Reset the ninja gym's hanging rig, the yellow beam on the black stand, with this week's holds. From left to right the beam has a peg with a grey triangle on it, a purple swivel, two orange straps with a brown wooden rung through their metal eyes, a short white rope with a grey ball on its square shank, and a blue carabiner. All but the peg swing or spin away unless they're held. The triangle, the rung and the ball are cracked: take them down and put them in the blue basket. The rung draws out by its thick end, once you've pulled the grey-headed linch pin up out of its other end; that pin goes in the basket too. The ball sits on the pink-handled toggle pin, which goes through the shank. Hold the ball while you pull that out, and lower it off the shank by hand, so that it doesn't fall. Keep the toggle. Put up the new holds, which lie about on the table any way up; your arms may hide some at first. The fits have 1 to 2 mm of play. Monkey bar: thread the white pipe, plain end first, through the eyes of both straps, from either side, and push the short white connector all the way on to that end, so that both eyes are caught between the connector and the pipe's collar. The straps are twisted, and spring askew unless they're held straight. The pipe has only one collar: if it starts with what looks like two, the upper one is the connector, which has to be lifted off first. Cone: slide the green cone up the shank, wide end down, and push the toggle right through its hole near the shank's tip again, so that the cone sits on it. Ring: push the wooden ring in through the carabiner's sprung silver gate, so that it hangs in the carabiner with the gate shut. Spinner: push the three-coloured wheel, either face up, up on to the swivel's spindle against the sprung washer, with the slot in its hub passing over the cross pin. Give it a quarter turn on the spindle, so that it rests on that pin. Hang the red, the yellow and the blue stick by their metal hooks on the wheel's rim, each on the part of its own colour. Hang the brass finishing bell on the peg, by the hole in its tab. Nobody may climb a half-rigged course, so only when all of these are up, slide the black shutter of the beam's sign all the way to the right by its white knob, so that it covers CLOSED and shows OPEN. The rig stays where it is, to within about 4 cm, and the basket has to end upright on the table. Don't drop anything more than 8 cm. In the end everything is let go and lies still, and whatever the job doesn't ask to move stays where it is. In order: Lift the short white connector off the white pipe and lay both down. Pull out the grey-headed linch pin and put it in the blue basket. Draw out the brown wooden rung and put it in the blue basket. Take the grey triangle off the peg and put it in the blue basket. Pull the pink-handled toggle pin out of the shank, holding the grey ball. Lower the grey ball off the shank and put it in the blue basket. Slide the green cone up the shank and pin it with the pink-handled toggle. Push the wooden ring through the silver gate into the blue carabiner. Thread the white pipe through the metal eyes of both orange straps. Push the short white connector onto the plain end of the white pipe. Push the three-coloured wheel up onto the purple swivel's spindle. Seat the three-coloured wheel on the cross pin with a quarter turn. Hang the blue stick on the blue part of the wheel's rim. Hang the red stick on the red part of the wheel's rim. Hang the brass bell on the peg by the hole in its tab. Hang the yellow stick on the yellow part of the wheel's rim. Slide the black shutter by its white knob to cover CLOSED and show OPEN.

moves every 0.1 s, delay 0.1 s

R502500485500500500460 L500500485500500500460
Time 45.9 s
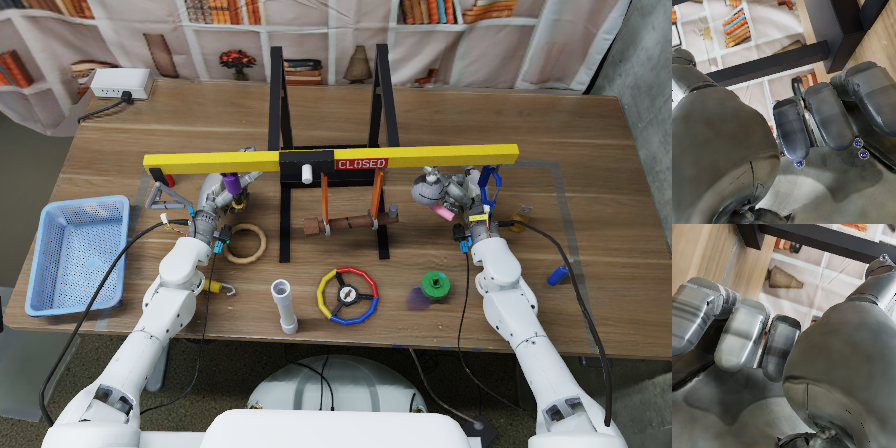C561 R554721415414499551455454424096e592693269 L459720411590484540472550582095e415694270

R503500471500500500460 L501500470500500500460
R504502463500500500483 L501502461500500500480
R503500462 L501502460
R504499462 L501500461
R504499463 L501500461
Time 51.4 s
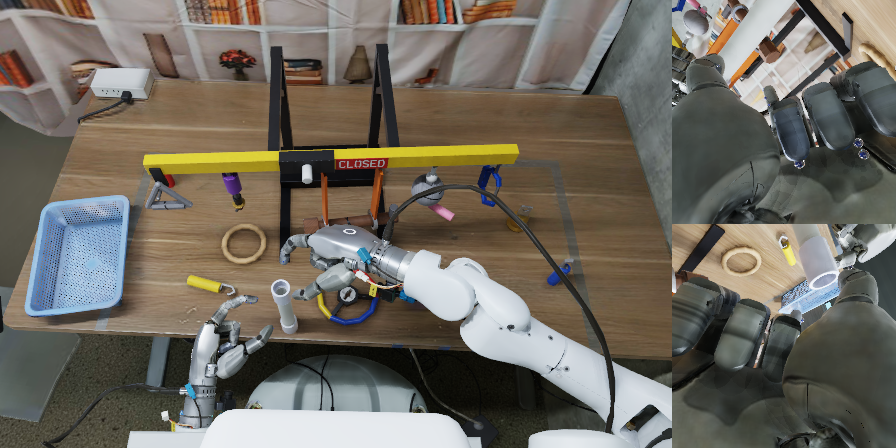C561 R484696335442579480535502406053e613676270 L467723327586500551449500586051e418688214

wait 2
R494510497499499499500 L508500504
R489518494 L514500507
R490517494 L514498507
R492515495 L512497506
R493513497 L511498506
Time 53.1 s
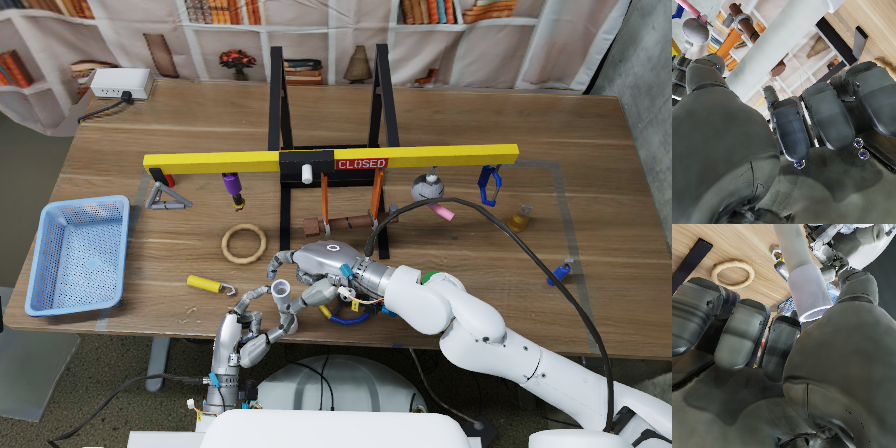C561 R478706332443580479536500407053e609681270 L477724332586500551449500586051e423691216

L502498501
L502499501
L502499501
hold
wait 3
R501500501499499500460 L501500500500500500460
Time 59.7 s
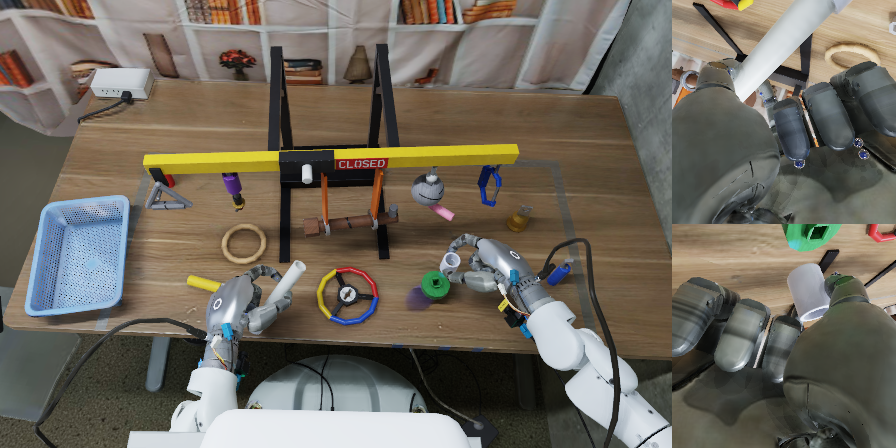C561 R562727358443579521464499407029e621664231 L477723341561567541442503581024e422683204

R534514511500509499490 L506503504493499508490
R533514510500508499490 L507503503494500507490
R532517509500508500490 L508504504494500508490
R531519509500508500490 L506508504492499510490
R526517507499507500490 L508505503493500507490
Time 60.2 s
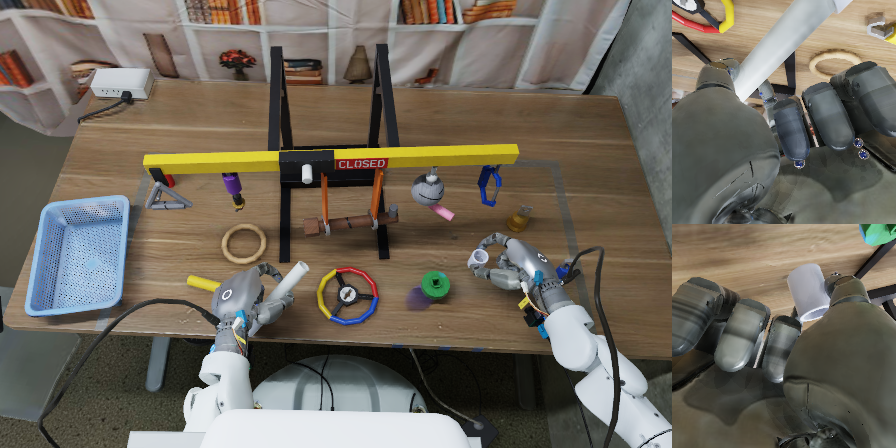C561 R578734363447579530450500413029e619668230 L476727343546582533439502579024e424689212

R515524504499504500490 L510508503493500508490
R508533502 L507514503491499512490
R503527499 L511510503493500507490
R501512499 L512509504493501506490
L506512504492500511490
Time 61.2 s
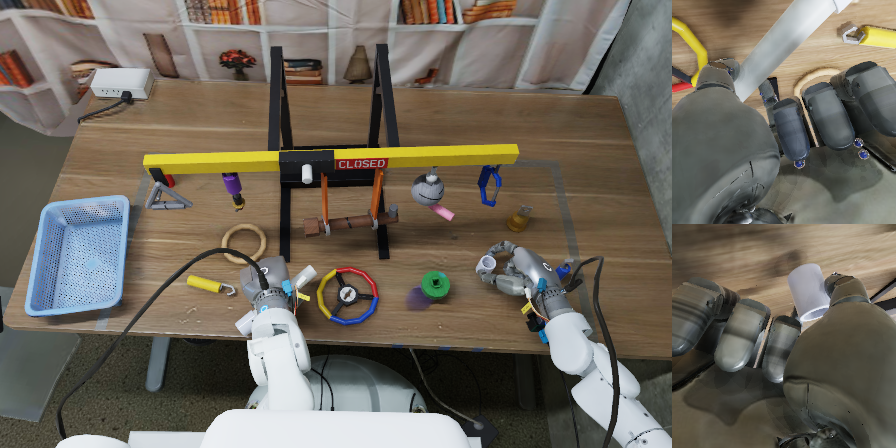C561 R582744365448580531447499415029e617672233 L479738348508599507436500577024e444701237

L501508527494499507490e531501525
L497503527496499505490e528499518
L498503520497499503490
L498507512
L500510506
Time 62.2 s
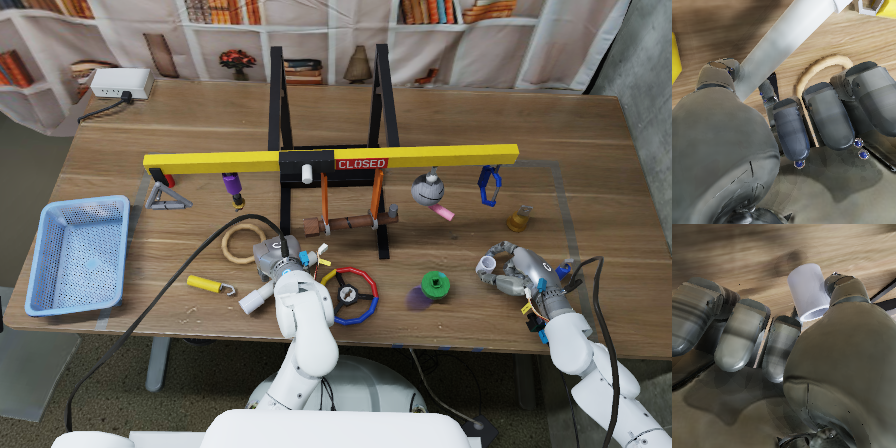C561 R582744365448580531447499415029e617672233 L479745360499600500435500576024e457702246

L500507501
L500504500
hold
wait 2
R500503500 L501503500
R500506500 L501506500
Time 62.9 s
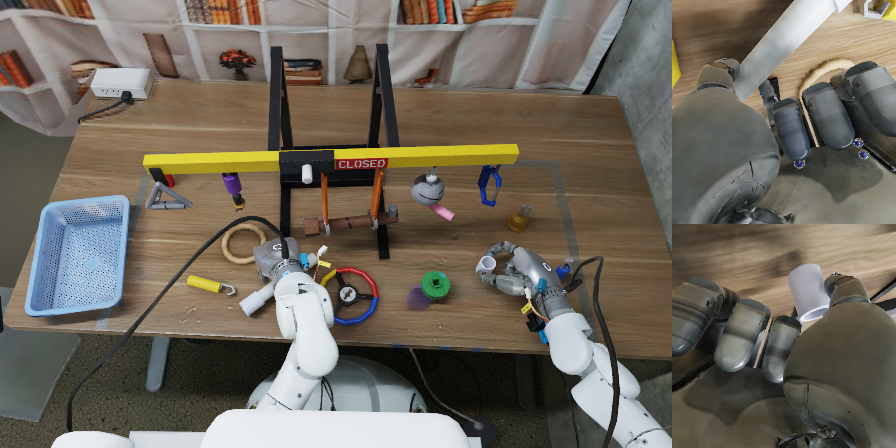C561 R582744365448580531447499415029e617672233 L478747360499600500435500576024e457702246

R500508499 L501507500
R500508499 L500507500
R500508500 L500507500
R500508500 L500508500
R500505500 L500505499
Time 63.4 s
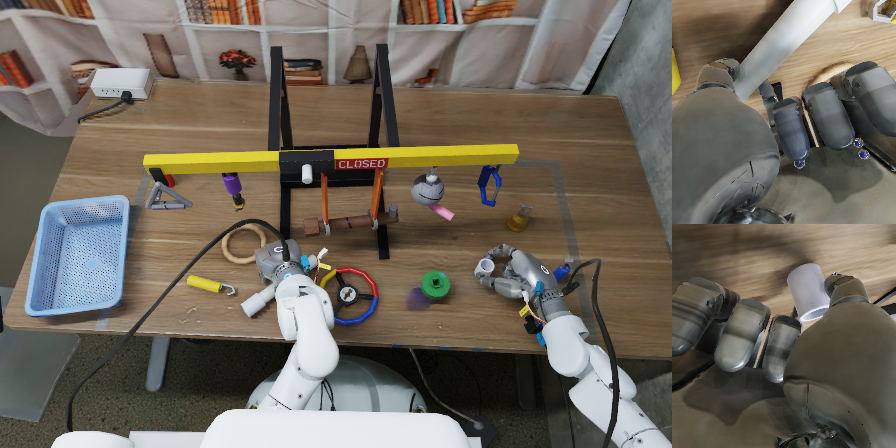C561 R582748365448580531447499415029e616673234 L479751360499600500435500576024e457702246

R500502500 L500502499
hold
hold
R500501499500501500522 L500501499499500501516
R500501499500501500522 L500501499499500501516
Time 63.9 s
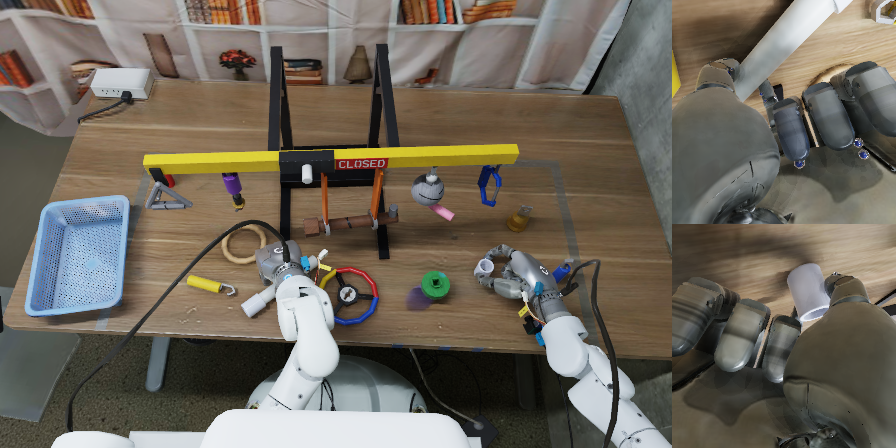C561 R582748365448580532447499415032e616674234 L478751360499600500435499576025e457702246

R499501499500500500513 L501501500499500500511
hold
hold
hold
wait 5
R504487497 L499483497
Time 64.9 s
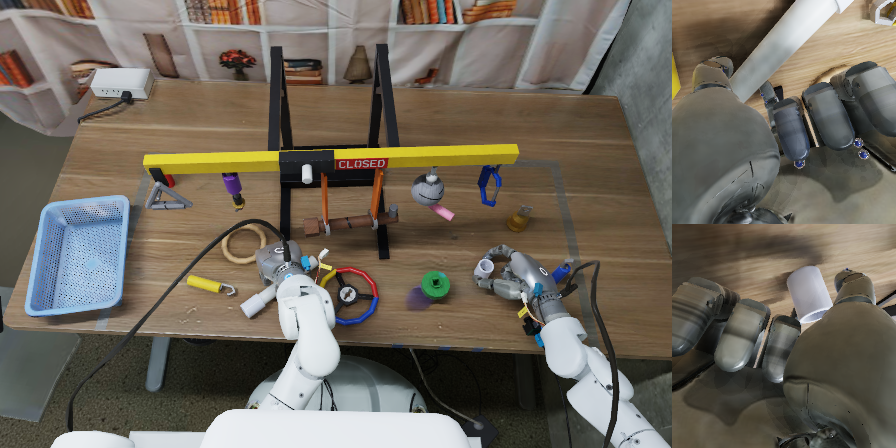C561 R582749365448580531447499415045e616672233 L479751360499600499435500576035e457702246

R507474493 L499466495
R510466493 L505465492503504503500
R510466492 L510474488504508506500
R507479495 L517485481503511510500
R503492499 L519489480504512512500
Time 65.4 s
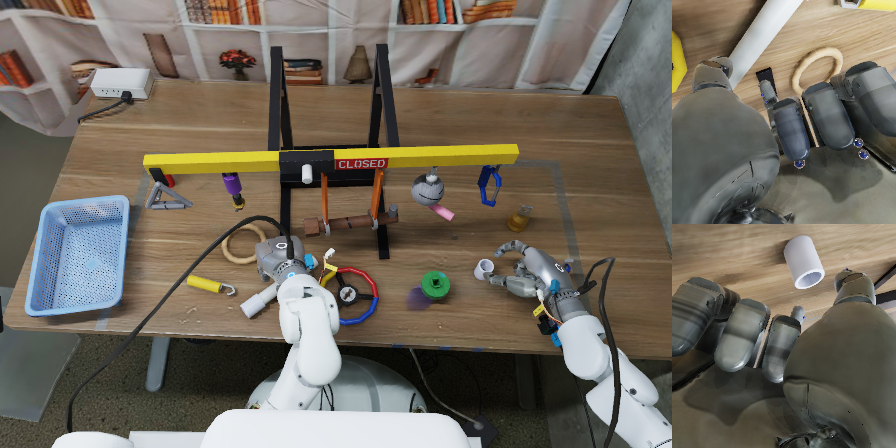C561 R586736361448579532447500415045e619667228 L480738356488599503441491580035e456702243

L521494483504512510500
L517495487503510509500
L514494491503509509500
L515494491503509509500
L514495493503509509500
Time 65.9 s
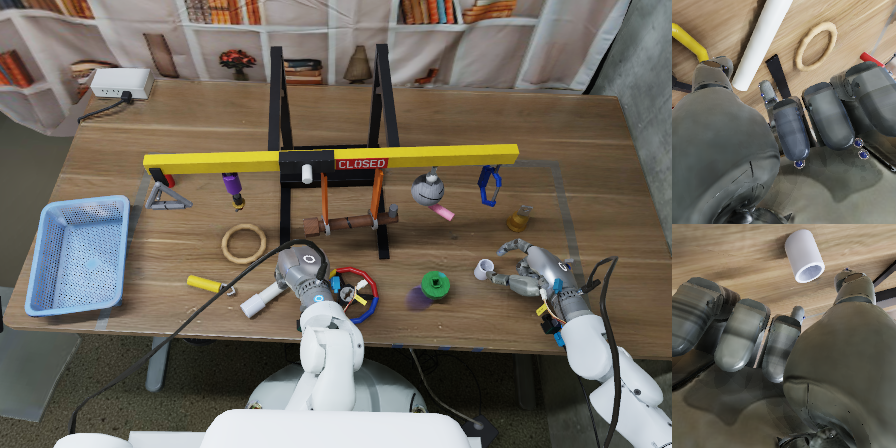C561 R586736361448580532447499415045e619666228 L487734350472595513458476588035e453701238

L514496495502509508500
L512497497502508508500
L512495498503508508500e498500496
L514495498504509509500e499499495
L515496497503510510500
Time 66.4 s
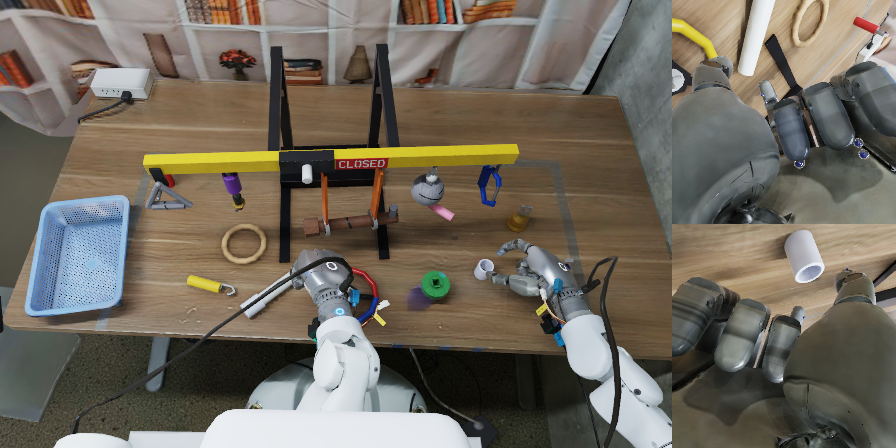C561 R586736361448580532447499415045e619666228 L493731349461589523475466591035e451701237

L516496497503511511500
L516493500504511511500
L517493501504511511500
L517493502504512512500e495501502
L518492502504513513500e494501503
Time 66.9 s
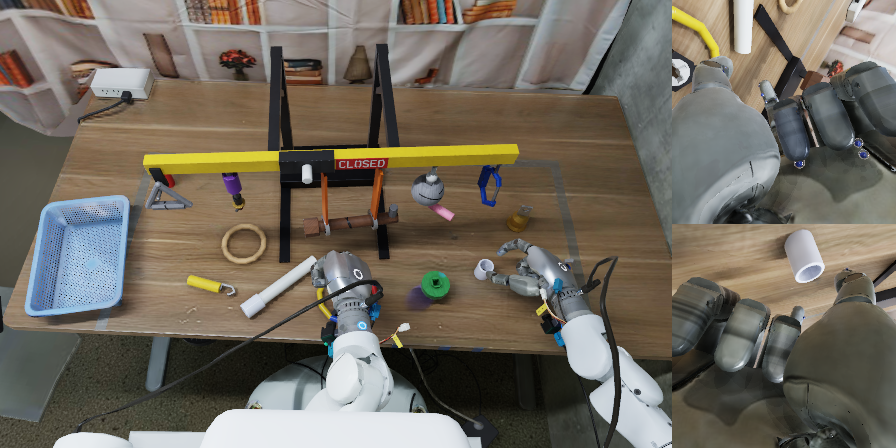C561 R586736361448580532447499415045e619666228 L501728350449578537500458591035e448702239

L518492502504512513500
L519490503505513513500
L519491504505513513500
L518491504505513513500
L518490504505513512500e485502521
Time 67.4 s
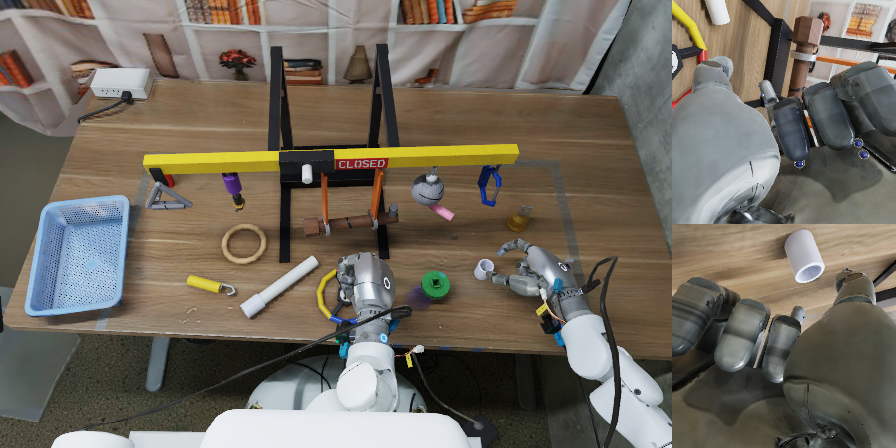C561 R586736361448580532447499415045e619666228 L509724351442561554530455584035e444702243

L517490504505512512500e485501524
L517489506505511512500
L516490506504511511500
L515490506504511510500
L515490506504511511500
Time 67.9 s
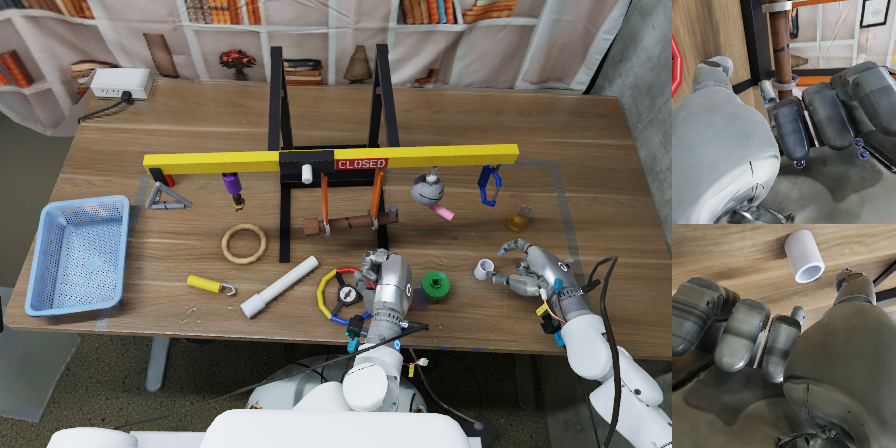C561 R586736361448580532447499415045e619666228 L516720354443545569554458573035e439703253

L516490507505511511500e488497529
L515490509505511510500e488496532
L515490512505511511500
L515490511504510510500
L514491511504510510500
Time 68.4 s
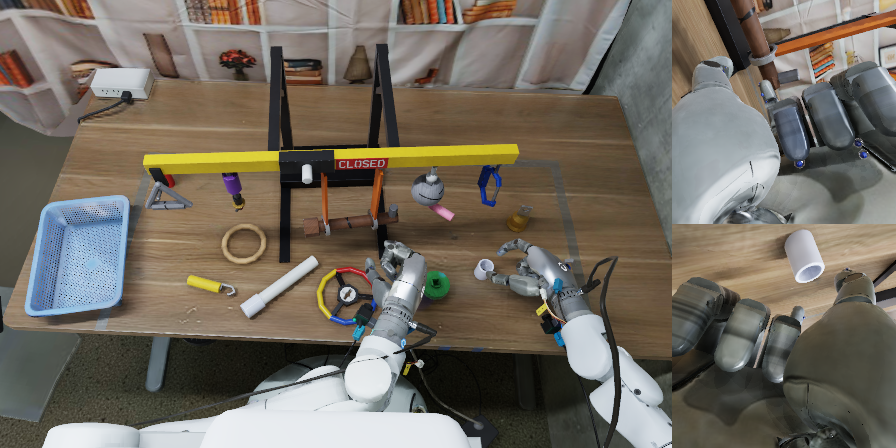C561 R586736361448580532447499415045e619666228 L524716359449529581573466559035e435701265

L514491515504510511500
L514492518504510510500e494491532
L512491517504509508500e494491530
L506495511503505506500
L505498507501504505500
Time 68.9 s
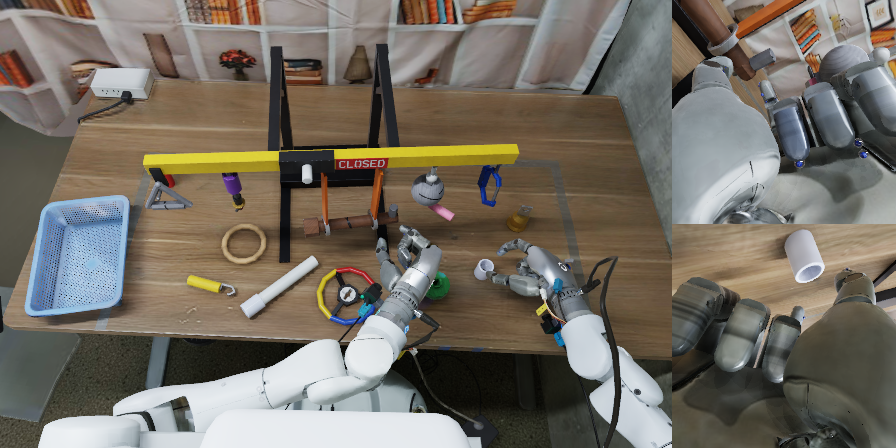C561 R586736361448580532447499415045e619666228 L529712367458516589585474545035e433698276

L506499507501504504500
L506497508502504504500
L504499507501504504500
L504500506501504504500
L504499506501503503500
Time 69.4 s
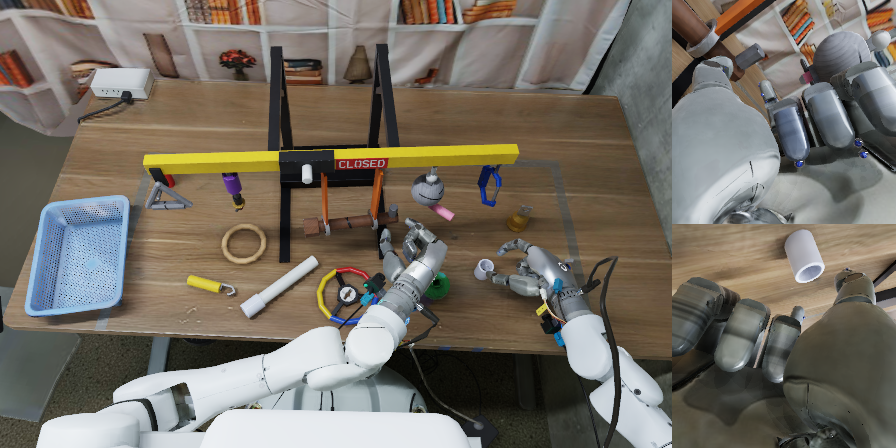C561 R586736361448580532447499415045e619666228 L532711370463512592590480539035e433696281

L504499505501503503500
L504500504501503503500
L502500502
hold
L500502499
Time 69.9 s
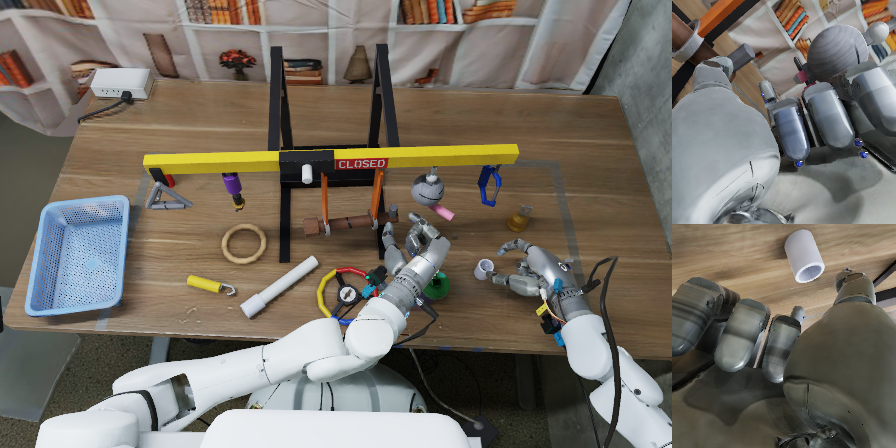C561 R586736361448580532447499415045e619666228 L533710372465509593591482536035e432695283

L501502499
L501502499
L500502499
hold
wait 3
L498501505500500500490
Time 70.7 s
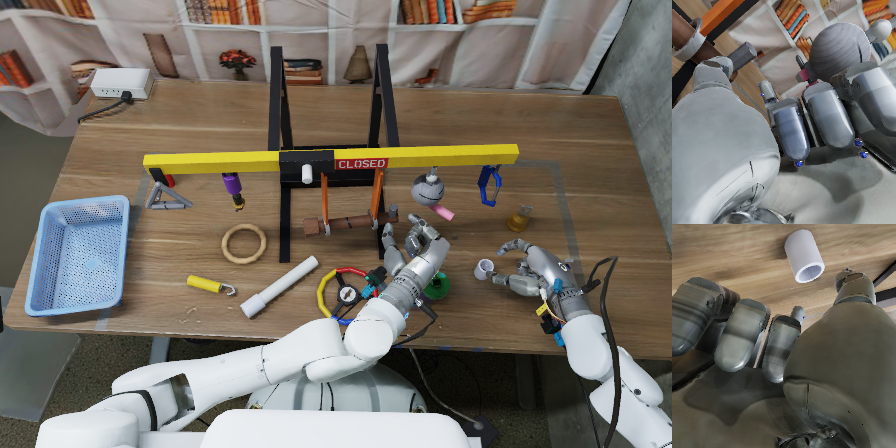C561 R586736361448580532447499415045e619666228 L533711372465509593592482536035e432695283

L496502510499500500490
L494501514
L494499513
L495500511
L496500506
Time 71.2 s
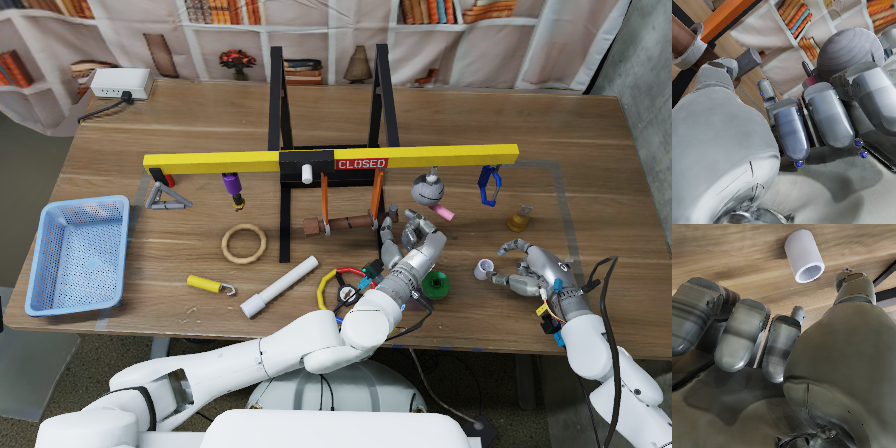C561 R586736361448580532447499415045e619666228 L532712376466511593592483536027e431694284

L496499506
L497499507
L496499509
L496500509
L497500506
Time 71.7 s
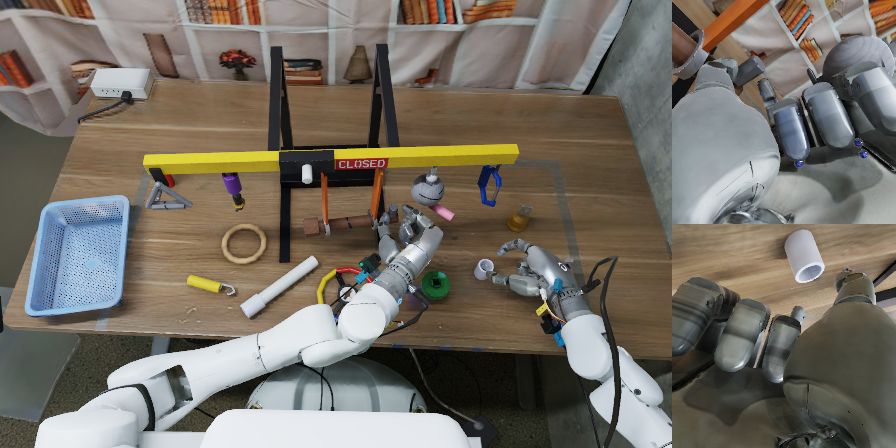C561 R586736361448580532447499415045e619666228 L530712379465510593592483536027e431694285

L498499503
L499499502
L499499501
L499499501
L499499501
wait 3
L500500500501500500473
L500500500501500500473
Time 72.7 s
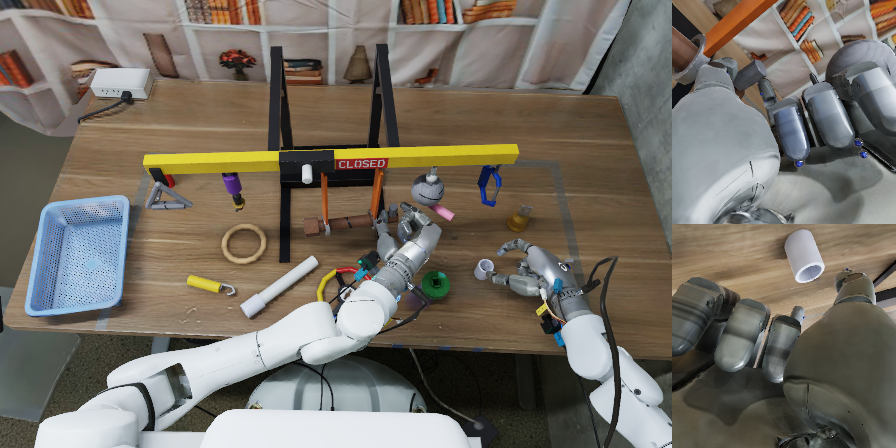C561 R586736361448580532447499415045e619666228 L530712380465510593592482536015e431694286

L500501500500500500488
L500500500500500500488
L500500500500500500488
hold
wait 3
L500490499
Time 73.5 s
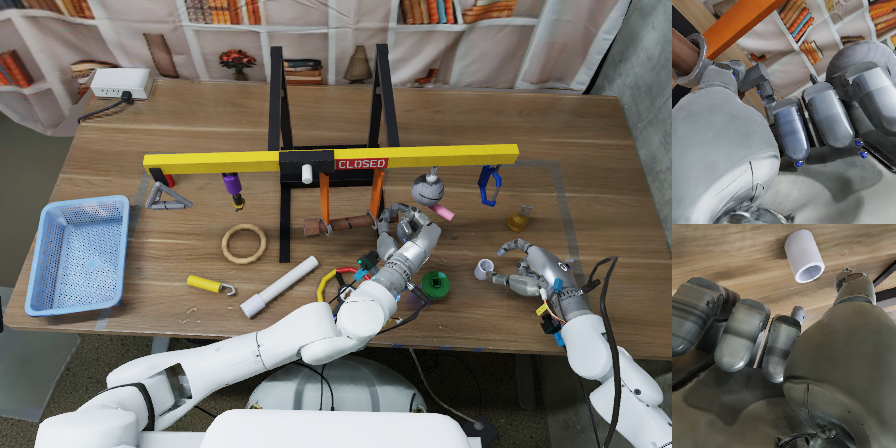C561 R586736361448580532447499415045e619666228 L530712380465510593592482536015e431694286

L500481498
L500473499
L500470500
L504479486500499498490
L507489471
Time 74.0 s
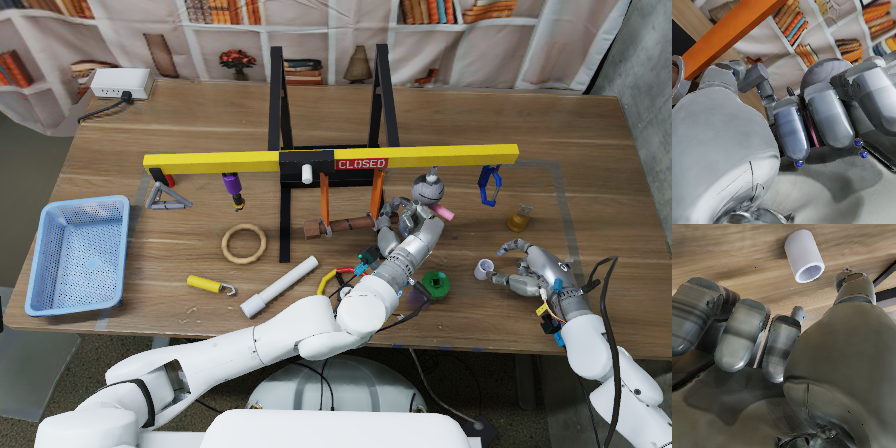C561 R586736361448580532447499415045e619666228 L529703378464510593591483537014e430693286

L509497475
L494501479494500495490
L477501481490497492490
L479499487493497494490
L477499488492496493490
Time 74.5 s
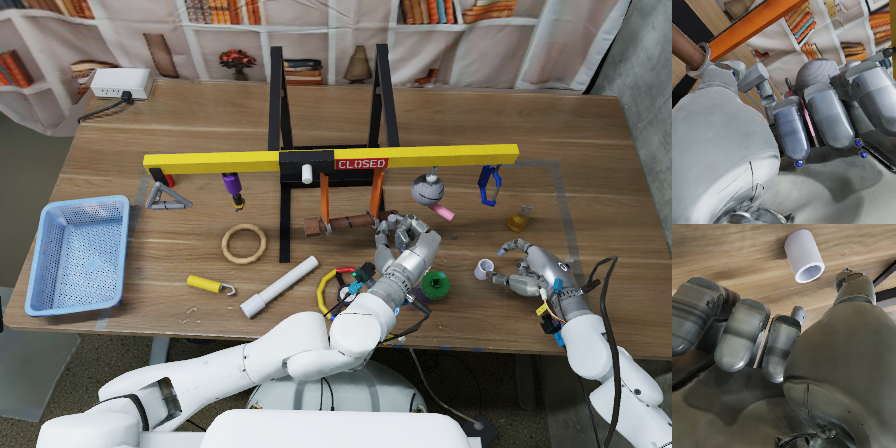C561 R586736361448580532447499415045e619666228 L526703367463522590589480541014e427695280

L471502485489496491490
L472500488492496492490e478498486
L470499490492495492490e477496486
L468501487490495491490
L471499491492496492490
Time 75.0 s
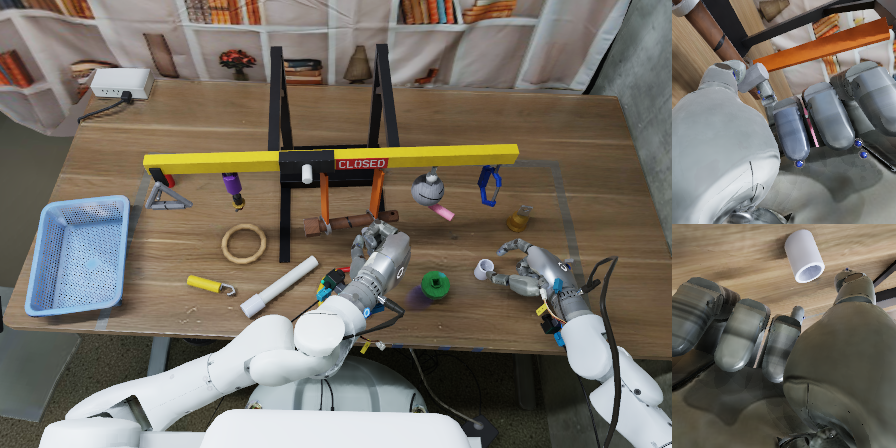C561 R586736361448580532447499415045e619666228 L512705360463544582583476551014e417694272

L470500493493495492490
L466502492492494490490
L470502493493495492490
L469502496494494492490
L466503496493493491490
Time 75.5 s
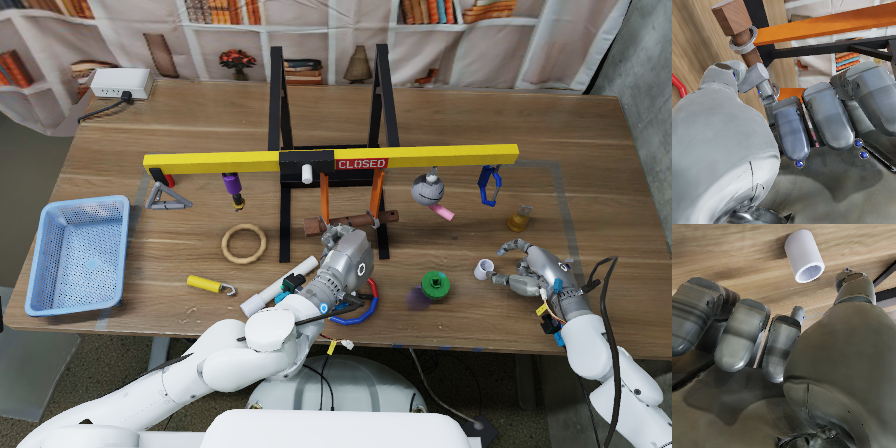C561 R586736361448580532447499415045e619666228 L499707356465560572574471561014e405690262

L466504497494493492490
L466504499495493492490
L464506499494492490490
L465506501495492491490
L464505501495492492490
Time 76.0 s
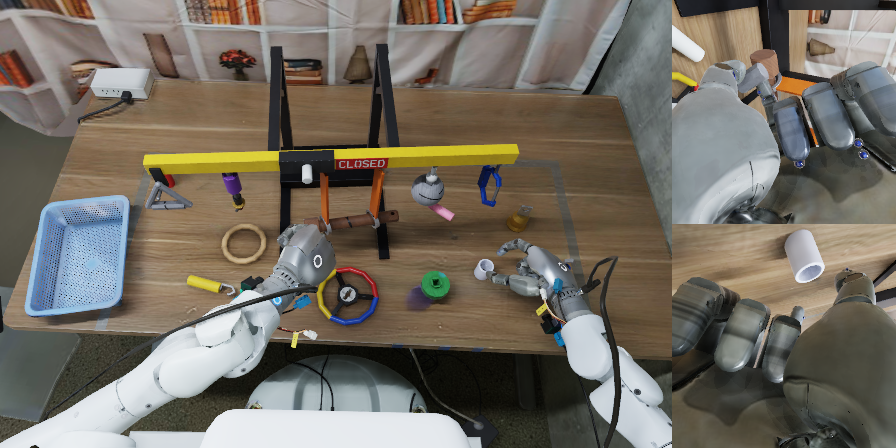C561 R586736361448580532447499415045e619666228 L482710355468574560561468573014e395682252

L462507500494492491490
L463506502495492492490
L462507502495491493490
L461508501494491492490
L463508502495492493490
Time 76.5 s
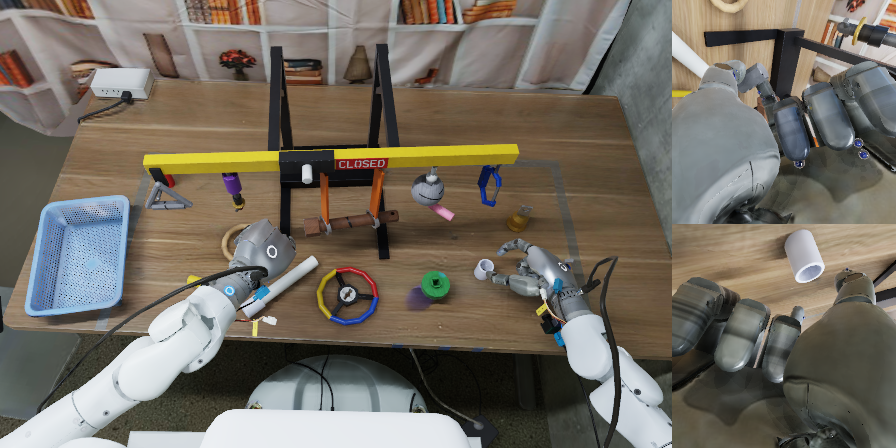C561 R586736361448580532447499415045e619666228 L465714354475585546544468584014e387672241

L461507502496491493490
L460508501496490492490
L462508501496491493490
L462508501497490493490e500491480
L460507501498489493490
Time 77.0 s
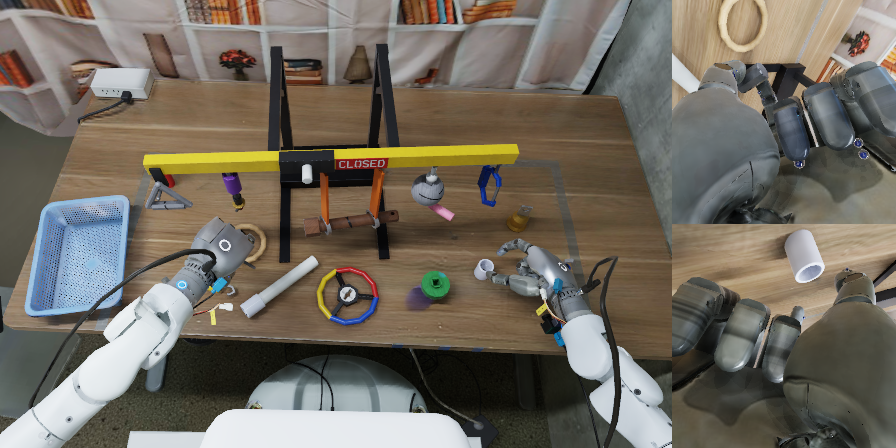C561 R586736361448580532447499415045e619666228 L450717355481591538528468591014e386668231

L459509500497489493490
L459509499498488493490
L459509500499488493490
L461509499499488493490
L460509500499488494490
